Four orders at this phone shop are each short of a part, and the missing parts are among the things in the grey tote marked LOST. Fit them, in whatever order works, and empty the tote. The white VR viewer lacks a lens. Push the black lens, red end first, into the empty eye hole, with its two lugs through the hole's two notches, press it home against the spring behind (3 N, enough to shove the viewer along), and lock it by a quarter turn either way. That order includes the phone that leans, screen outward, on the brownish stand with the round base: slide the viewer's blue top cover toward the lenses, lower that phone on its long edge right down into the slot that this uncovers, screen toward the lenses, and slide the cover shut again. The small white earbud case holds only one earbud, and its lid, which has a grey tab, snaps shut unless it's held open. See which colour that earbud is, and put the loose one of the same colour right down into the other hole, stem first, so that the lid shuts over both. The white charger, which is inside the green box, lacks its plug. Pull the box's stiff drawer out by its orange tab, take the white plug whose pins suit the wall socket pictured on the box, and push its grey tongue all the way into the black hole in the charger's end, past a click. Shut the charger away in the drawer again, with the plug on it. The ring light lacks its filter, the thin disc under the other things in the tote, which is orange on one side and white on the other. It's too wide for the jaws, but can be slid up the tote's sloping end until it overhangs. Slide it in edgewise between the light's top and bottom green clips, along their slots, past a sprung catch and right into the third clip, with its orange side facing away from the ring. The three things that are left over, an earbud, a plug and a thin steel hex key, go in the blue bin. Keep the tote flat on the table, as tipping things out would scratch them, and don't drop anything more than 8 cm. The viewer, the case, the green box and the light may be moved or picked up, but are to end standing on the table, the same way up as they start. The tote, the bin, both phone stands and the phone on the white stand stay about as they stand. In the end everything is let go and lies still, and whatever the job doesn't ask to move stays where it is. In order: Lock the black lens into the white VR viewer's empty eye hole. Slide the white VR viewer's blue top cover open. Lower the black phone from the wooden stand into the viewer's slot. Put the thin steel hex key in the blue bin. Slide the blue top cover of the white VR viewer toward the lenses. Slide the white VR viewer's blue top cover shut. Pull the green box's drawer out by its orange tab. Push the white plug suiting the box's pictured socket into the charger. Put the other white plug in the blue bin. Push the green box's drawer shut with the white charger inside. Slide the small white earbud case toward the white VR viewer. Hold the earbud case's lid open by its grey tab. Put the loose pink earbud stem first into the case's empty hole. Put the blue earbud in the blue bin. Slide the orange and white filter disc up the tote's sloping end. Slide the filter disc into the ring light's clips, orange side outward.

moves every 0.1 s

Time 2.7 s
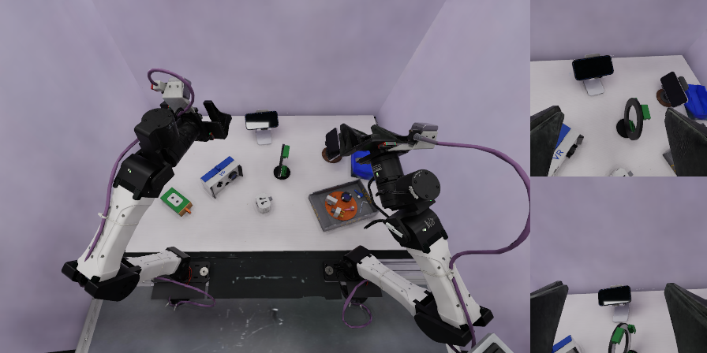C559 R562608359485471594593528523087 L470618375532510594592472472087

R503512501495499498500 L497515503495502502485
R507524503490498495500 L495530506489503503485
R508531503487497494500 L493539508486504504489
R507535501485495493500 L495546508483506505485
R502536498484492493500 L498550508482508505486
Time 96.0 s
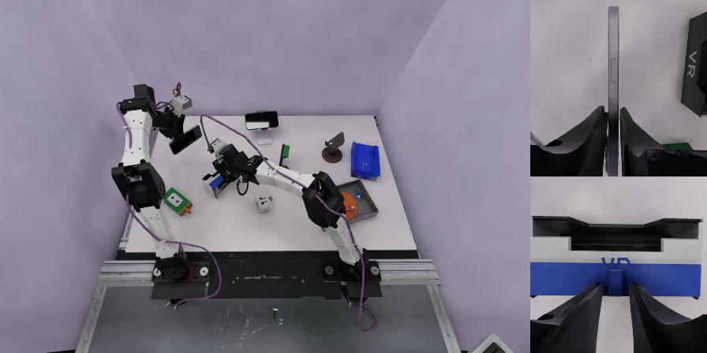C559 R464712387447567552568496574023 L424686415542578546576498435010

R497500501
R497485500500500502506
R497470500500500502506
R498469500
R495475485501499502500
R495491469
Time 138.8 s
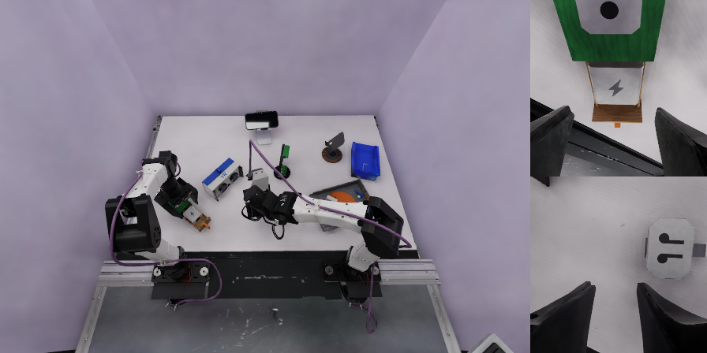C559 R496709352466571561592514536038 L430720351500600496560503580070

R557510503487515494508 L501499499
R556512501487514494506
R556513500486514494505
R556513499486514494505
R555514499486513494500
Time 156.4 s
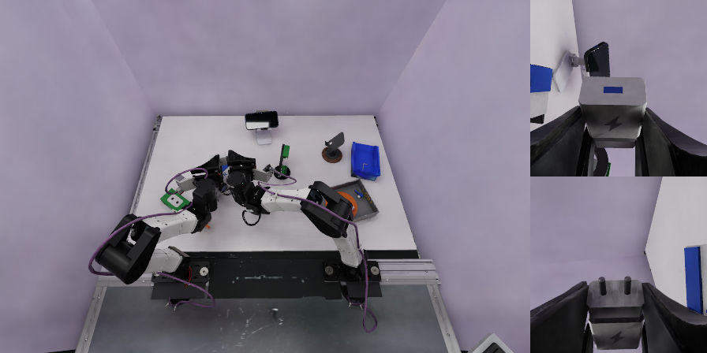C559 R475691395494515599504599485044 L458692387483513598495401512048

R493499496 L503500499
R493499497 L503500499
R493499497 L503500499
R494499497 L503500499
R494499497 L503500499
R495499497 L503500499
R495499497 L503500499
R495499497 L503500499
R495499497 L503500499
R495499497 L503500500
R495499498 L503500500
R496499498 L503500500
R496499498 L502500500
R497500498 L502500500
R497499498 L502500500
R497499498 L502500500
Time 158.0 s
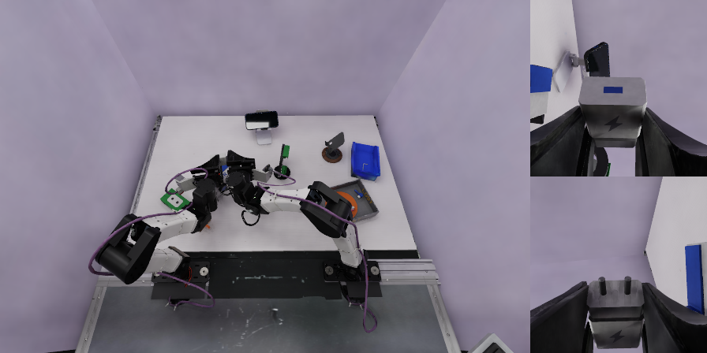C559 R474691395493515599504599485044 L458692388483513598495401512048

R497500498 L502500500
R498499499
hold
hold
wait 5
R501499500500500500514
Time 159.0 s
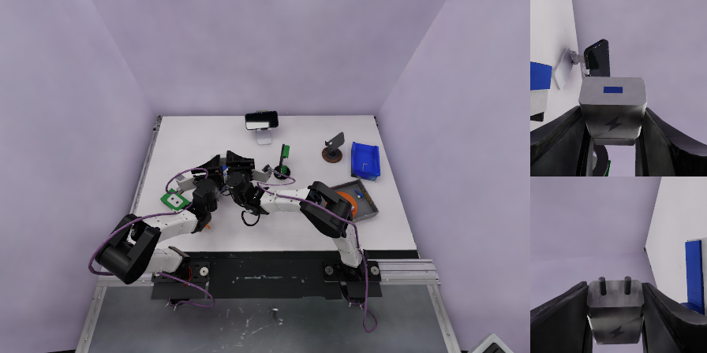C559 R473691394492515599504599485044 L459692387484513598495401512048

R501499500500500500514
R501499500500500500513
L500497500
L500496500
L500496500
L500496500
R513498492 L500496500
R526495484500501499500 L500496500
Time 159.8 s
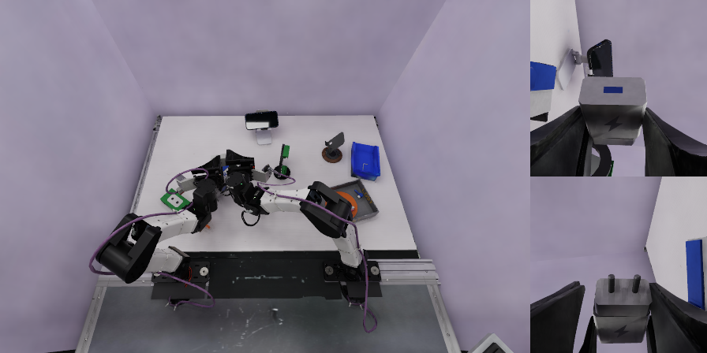C559 R473692393489516598504599485057 L460693387486514598496401513048

R528495483 L499497500
R541481494498506497500 L489497498497499501490
R552471512496511495500 L479498496493497502490
R563471519493514491500 L476500492488499504490
R561483521493515490500 L478504494488498505490
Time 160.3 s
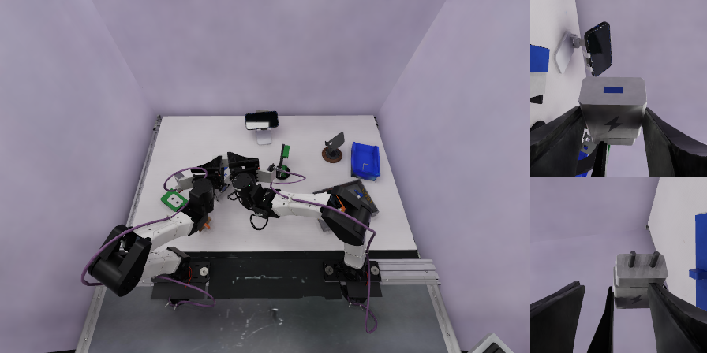C559 R477681386481519596505598482057 L460689385494516599496401515048

R565492521491515487500 L480512494484500506490
R565497519489515486500 L482520492481501507490
R570495518486515484500 L479521490479502508490
R564491517490515487500 L481516491483500507490
R567491514489515488495 L482516490483501507490
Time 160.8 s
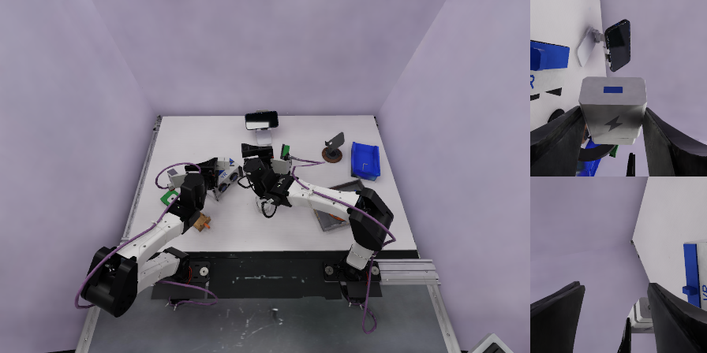C559 R490675388487532594512595470056 L457690382499530595500405530048

R571500510487515487495 L482519489482502508490
R577503510484516485500 L479518488481503509490
R569502510488515487500 L481514490485501509490
R570502506487515488500 L482514488484503509490
R571507501486515488500 L482516486483504509490
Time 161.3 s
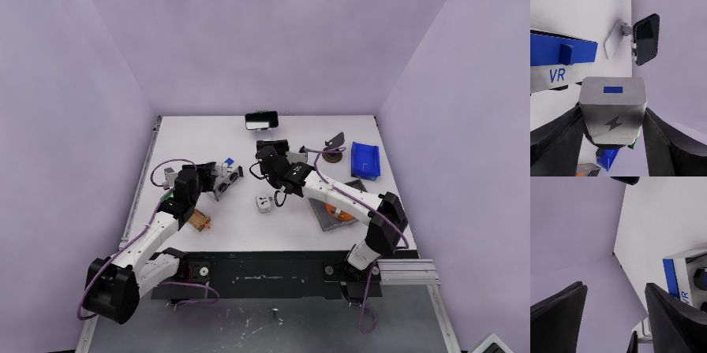C559 R503673389493547588517588455052 L454693379504545589506411545048

R577508500483516488500 L478516485481504509490
R582508498483517489500 L478515484481504510490
R583509494482517490500 L480516482480506510490
R580512490482516490500 L481518481480506510490
R578515487481516490495 L480522480478506510490
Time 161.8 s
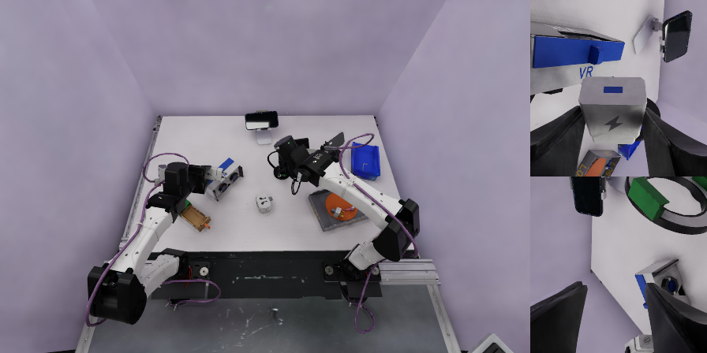C559 R521675386501565576515575436052 L449694375507560580515420558048

R576518485481516491495 L480525479477507510490
R573518484482516491500 L480526479477507510490
R572520481482516492500 L479526477477507510490
R571521479482517493500 L480525476477507510490
R569522478483516494500 L481524476478507509490
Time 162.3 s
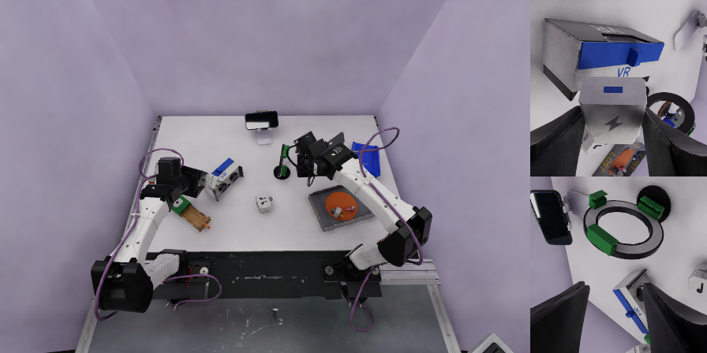C559 R537679381507580560507560420048 L445698371509575565526435571048

R568526475482516494500 L480524475477507509490
R567532472480516494500 L479524474476508509490
R563534472480515494500 L480523475477507509490
R561537470480516494495 L480524473477508509490
R559538467479516495495 L480525471476508508490
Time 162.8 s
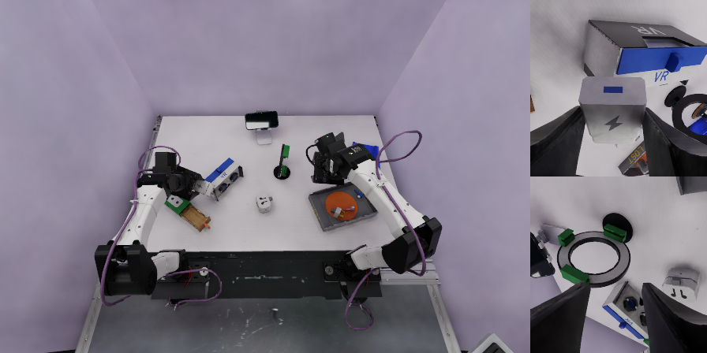C559 R551686373507590543494543410045 L441704367510587549536451579048

R556535467481515495500 L480523471477507508490
R555536466480515496500 L479523471476508508490
R553538464480515497500 L480523469476508508490
R550538465481514497500 L480522469476508508490
R547540463481514498500 L479523468476508508490
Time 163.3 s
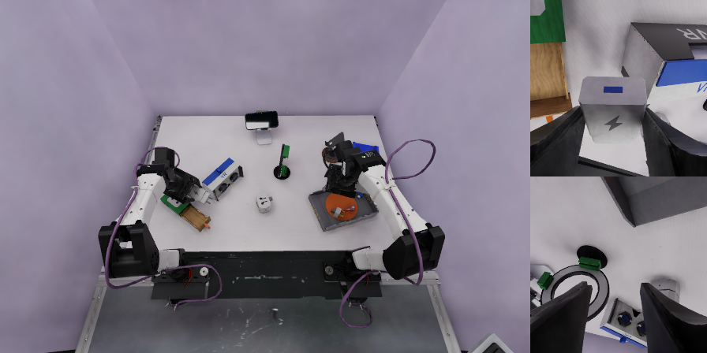C559 R563696365504597525478525406043 L437710363509595530547469583048

R544541463481513498500 L478522467475508508490
R542541463481512498500 L478521467476507508490
R536532469485509496500 L480516470480505508490
R532528472487508496500 L482514470481504508490
R529525475488507495500 L482512472482504507490
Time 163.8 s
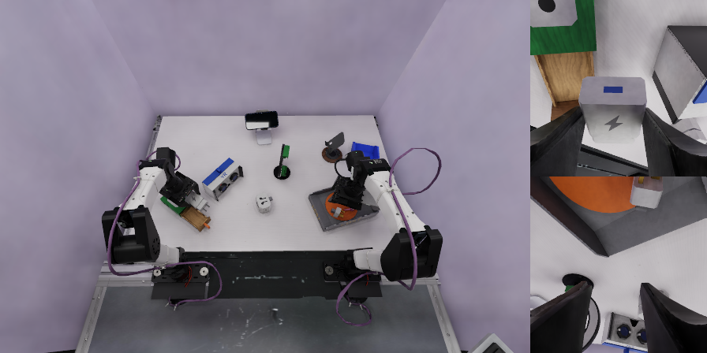C559 R569706358498599511468510406043 L434715359507598516554483582048

R530526475488507495500 L482512472482503507490
R529525477489507494500 L483512473482503506490
R528524478490506494500 L484509473484502506490
R526521479490506494500 L484508474485502506490
R526519480491505493500 L485507474485502506490
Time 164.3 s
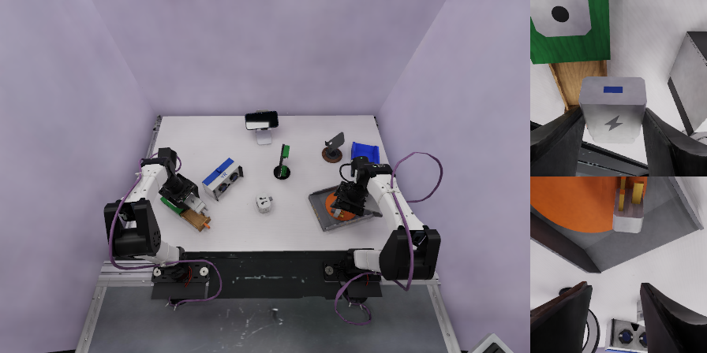C559 R572711354495600505463503407043 L433718358505599509557489581048

R525518480491505493500 L485507474485502506490
R525519479490505493500 L485507474484501505490
R525519479490505493500 L485506474485501505490
R524517480490505492500 L486504475486501505490
R523515481491504492500 L487502475487500505490
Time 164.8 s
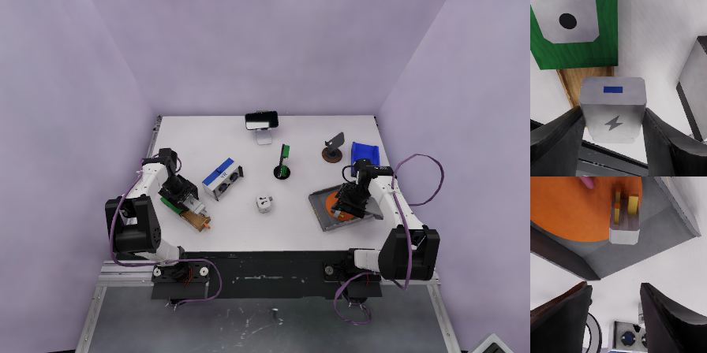C559 R573713354493600504461501408043 L432719357504600506559493580048

R522514482491503492500 L488502476487500505490
R522514481491503492500 L488502476487500504490
R522514481491503491500 L488502476488500504490
R522514481491504491500 L490501478489500504490
R519512483492503492500 L494500480491500503490
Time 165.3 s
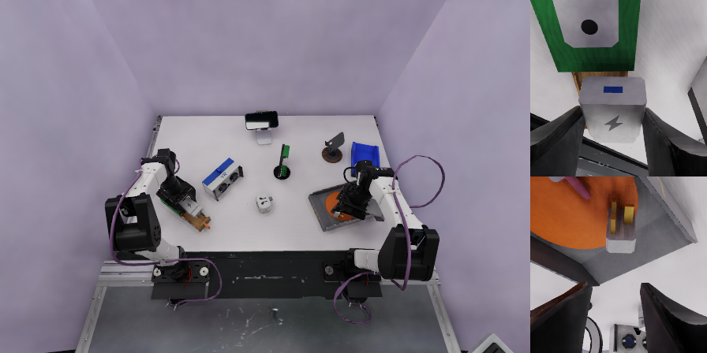C559 R575715352493600502460499408043 L429720355501600501559499581048

R517508487494502492500 L498500484492500501490
R512505490495501493500 L500500489495500500490
R509503493496500494500 L501500494497500499490
R505502495497500496500 L501499498
R502501498
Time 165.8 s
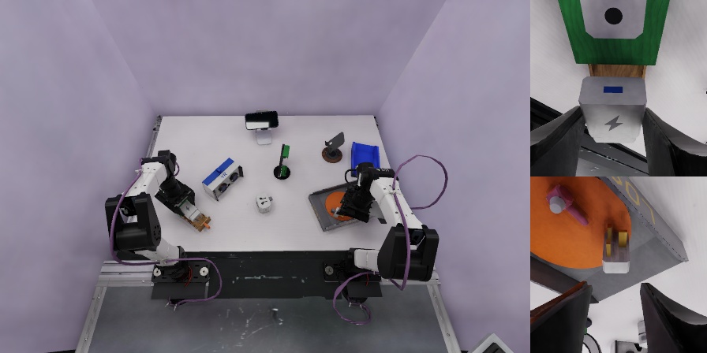C559 R579716349500600498459498409043 L428720351500600495559504580048

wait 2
R499499502 L501500502
R499498502
R499498502
R499498502
R499498502
R499498502
R499498502
R497509503501500501494 L501502500502500500490
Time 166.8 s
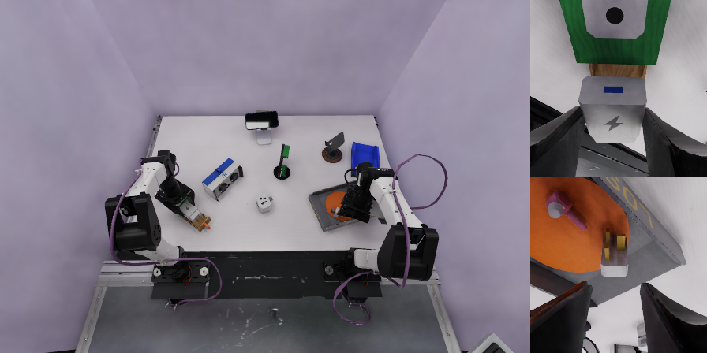C559 R579717349501600496459497409043 L428720351500600494559504581048

R496519503501500501494 L502503499503500501490
R496520503501501501495 L502504498
R496523503 L502504498
R497521505503500501500 L503503496
R497517506503500501500 L503502496
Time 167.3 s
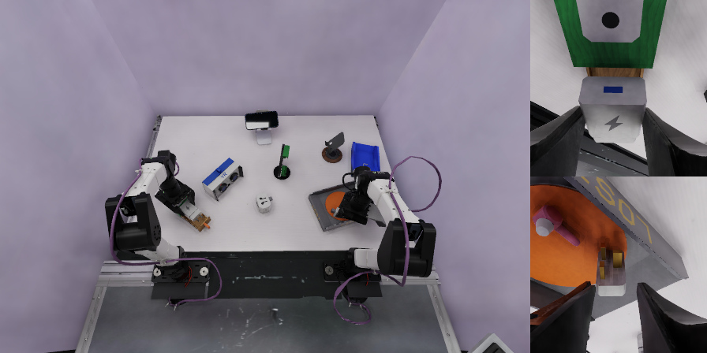C559 R579723348501600495458495409037 L428720352500600496559503581048

R497516504 L503505496
R497514505503500501500 L503509495
R497513503 L502508496
R497510503 L502508498
R497506503 L502508500
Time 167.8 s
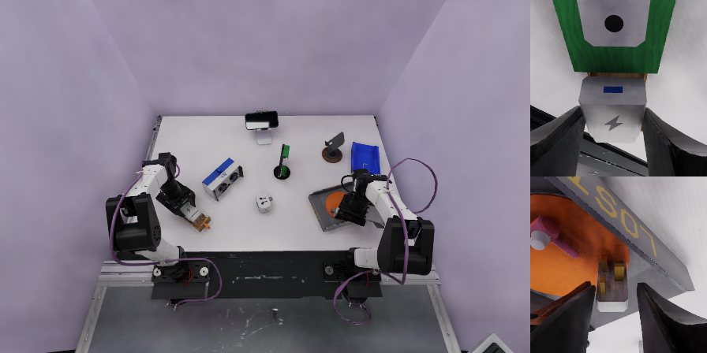C559 R579726349501600495458496409037 L429723351500600496559503581048

R497505503 L502509499
R497505501 L502510498
R497505501 L502511499
R497504500 L502511499
R498502501 L502509499
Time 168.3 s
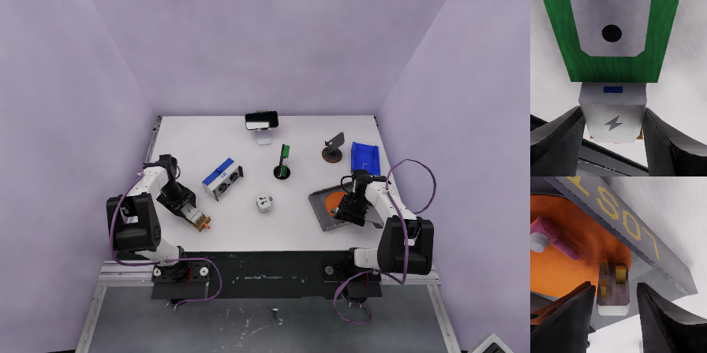C559 R578727349501600496458497409037 L428725351500600498559502581048

R498501501 L502507498
L502506497
L502506496
L502505496
L502503498
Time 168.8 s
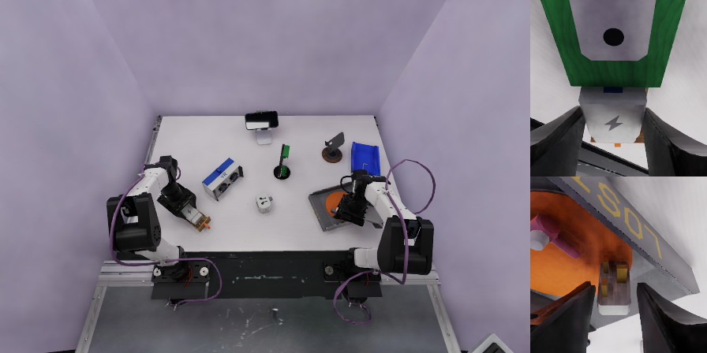C559 R578727349500600497458497409037 L429726351500600497559502581048

L502502500
hold
hold
hold
hold
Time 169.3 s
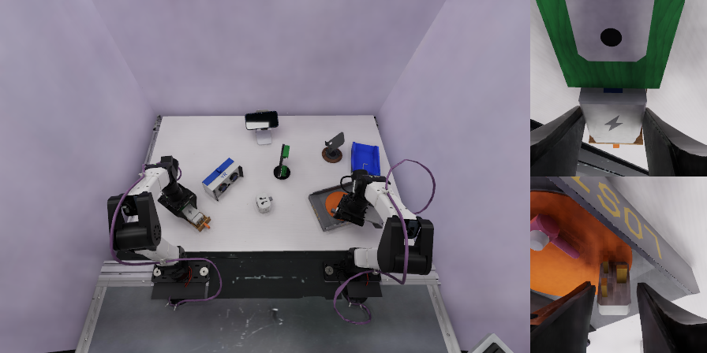C559 R578727349500600497458497409037 L429726351500600497559502581048

R500500500500500500481 L499501499
R500500500500500500481 L498503500
R500500500500500500469 L498504500
R500500500500500500475 L498505500500499499490
R501485500500500500475 L497505501
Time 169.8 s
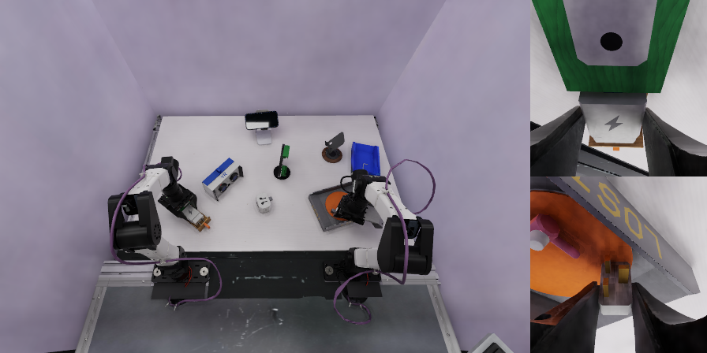C559 R578727349500600497458497409026 L429728351500600497559503581048

R501470500500500500475 L497505501
R501469501 L498504501
R503463507502496500490 L497505501
R505464509502493499490 L497506501
R509468518503486499490 L497505501
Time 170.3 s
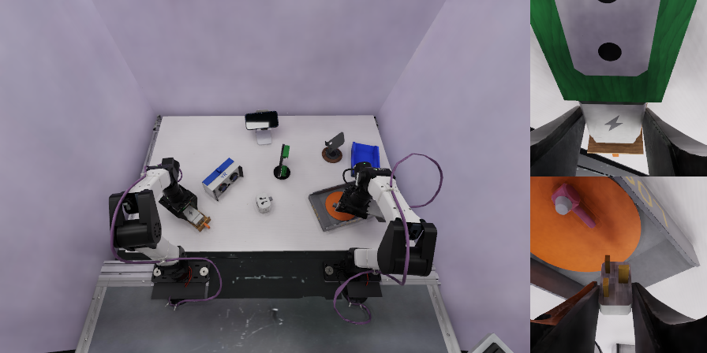C559 R578717353500600500461500408026 L429730351500600496559503581048

R512474526504480499490 L497503500
R516483530503476498490 L497500501
R518486533504474497490 L497500500
R518485536506472497490 L497500501
R519484538508471496490 L497500500
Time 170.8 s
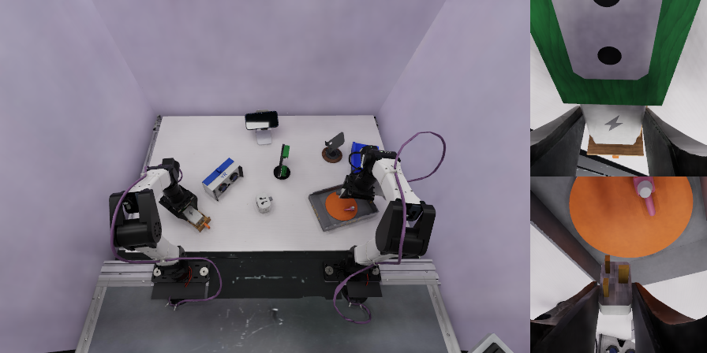C559 R582713365501600502486503401026 L429730351500600497559503581048

R521485539508471496490 L497500500
R522486541509471495490 L498500500
R523487543509471495490
R524487543510471494490
R525487544510471494490
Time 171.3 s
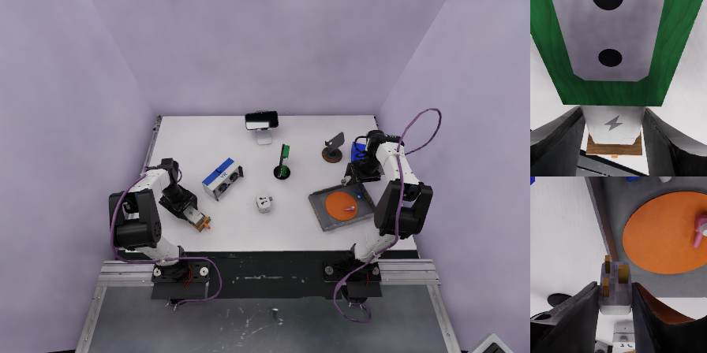C559 R589711379502600508518508402026 L429730351501600497558502582048

R526488543510471493490
R527488543510471492490
R527489543510471492490
R529490543510471491490
R530490543510471491490
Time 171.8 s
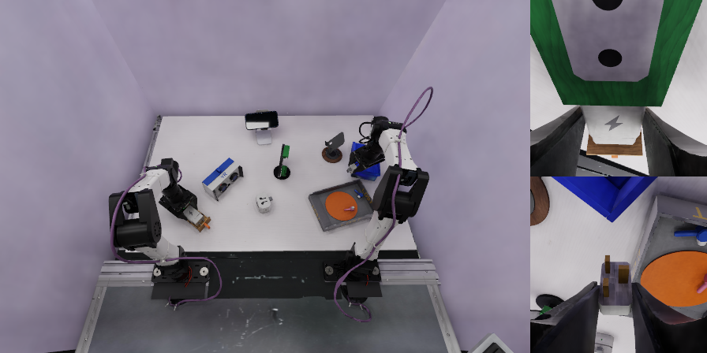C559 R596710394504599516549512414026 L429730351501600497558502581048

R531491542510472490490
R532491543510472489490
R532491542510472489490
R533491542510472488490
R534492540509473487490
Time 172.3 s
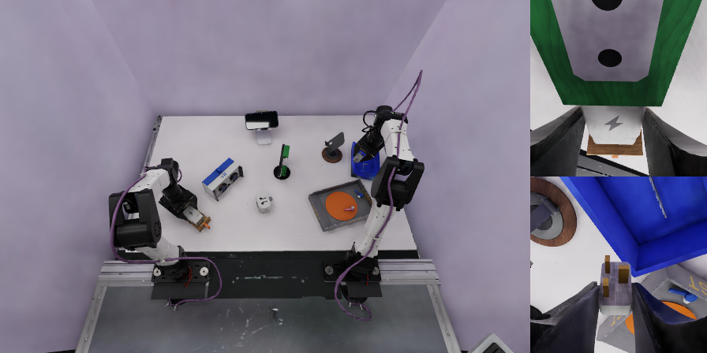C559 R604710408507597524575511434026 L429730351501600497558502581048

R535492540509473487490
R528492529507480490490
R527492525506482490490
R525492521505483490490
R526491523506484490490
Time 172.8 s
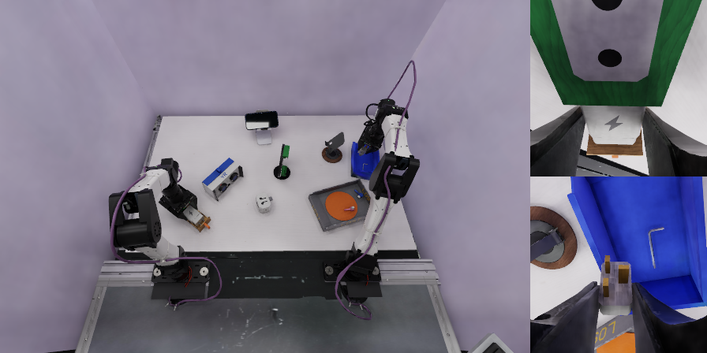C559 R610711419509595531589507455026 L429730351501600497558502581048

R522491517505488492490
R521492512504490493490
R520491511504491493490
R520490513505491493490
R519491513505492494490
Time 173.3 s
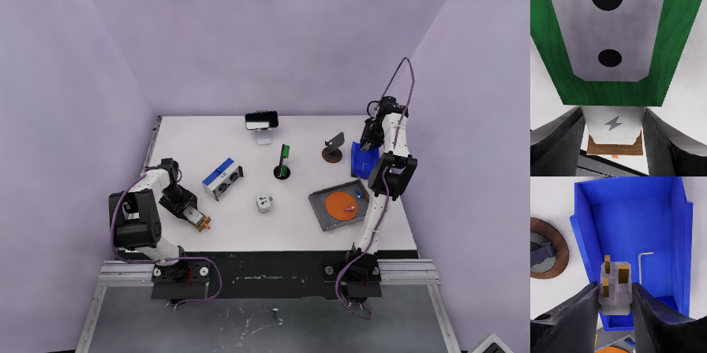C559 R614712423510593534594503466026 L429730351501600497558502581048

R519491512504493494490
R519491511504494494490
R518490511504494494490
R517490508504495495490
R515490507504497496490
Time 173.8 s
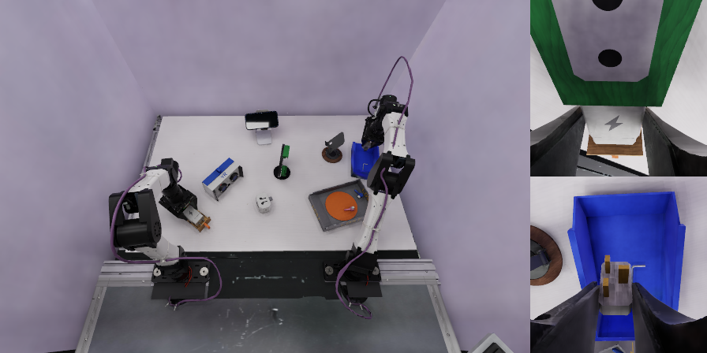C559 R616712426510593536596500473026 L429730351501600497558502581048

R514490505503498496490
R513490504504499497490
R512489504504499497490
R512490504504500497490
R512490504504500497490
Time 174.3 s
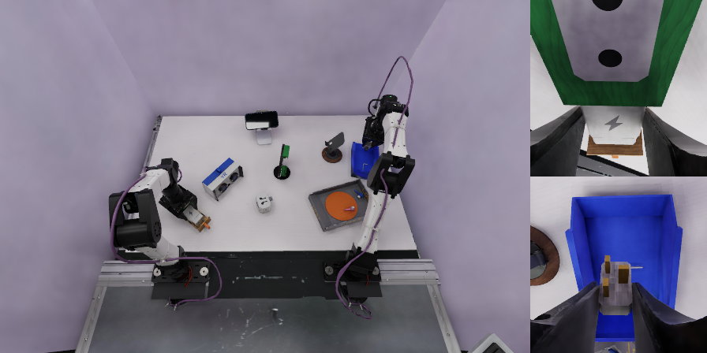C559 R617712426510593536597499474026 L429730351501600497558502581048

R511490504504500498490
R509490504504500498490
R505490505504500498490
R502491505503500498490
R500492505503500499490
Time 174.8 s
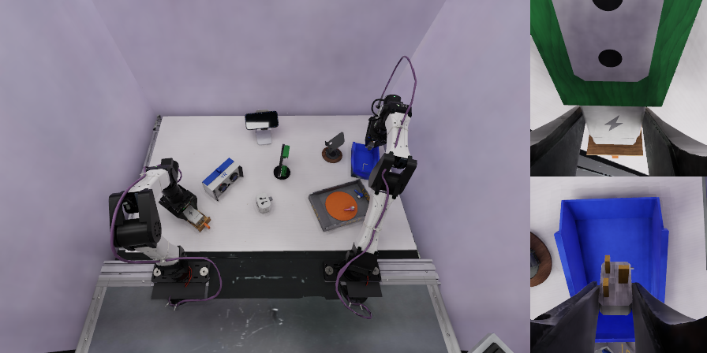C559 R619711426511592537597498474026 L429730351501600497558502581048

R499493504
R499498502
hold
hold
R497515501
R495530502
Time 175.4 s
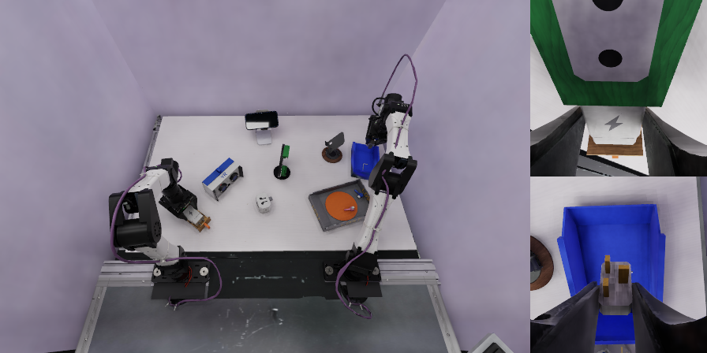C559 R620712427512591539597498474026 L429730351501600497558502581048

R496530501
R497529502 L500500500500500500514
R499523507505500499490 L500500500500500500511
R499522507505500499490 L499485500500500500515
R498517505504500499490 L501470501
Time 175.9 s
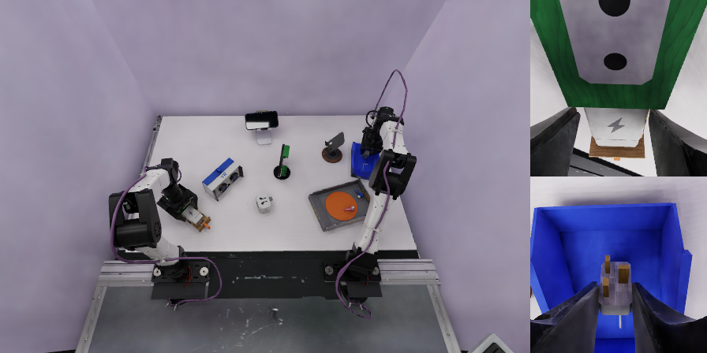C559 R619728426511593535597498474026 L428729351499600496558503581060

R499504507505500499490 L502469502
R499498506504500499490 L492470511501500498510
R498495503 L482477515500500498510
R497495500 L472486520498500497516
R497495499 L470495522497501497510
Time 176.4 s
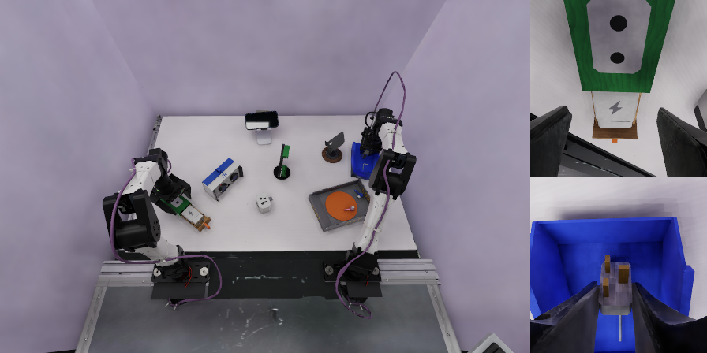C559 R620729428512592538597498474026 L420721356498600500556501583076

R497495499 L474502520497503497507
R496495498 L485502513498504497500
R497495499501500500514 L489499513499504497506
R497496499501500500508 L490498514500503497507
R498498500501500500507 L489499515499502497505
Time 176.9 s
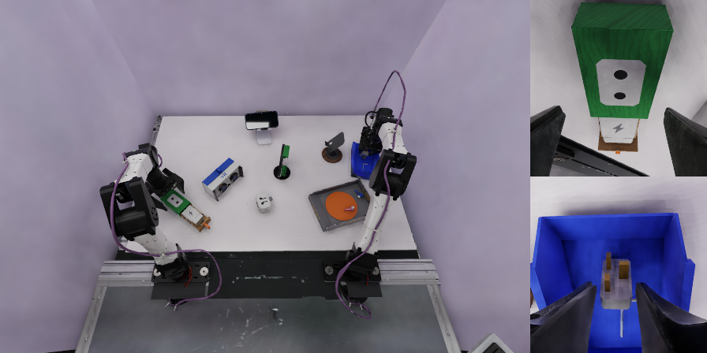C559 R619727427512591539597498474035 L412722362498600498557503582085

L491500512499501497500
R500504499 L494500510499501497500
R500504499 L495500509499501497500
R500504499 L495499509499501497500
R500504499 L495500509499501497500
